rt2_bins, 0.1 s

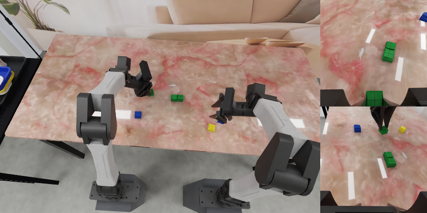R 346 -185 94, 27 77 -58, 96 -21 18, 48. L 461 121 58, 27 -74 -62, -95 -32 -2, 29. Camera -2 45 787, 46 2 -89, 5 -100 1

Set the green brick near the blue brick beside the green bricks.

0 121 121 125 128 128 121 91 127 119 125 127 129 119 174
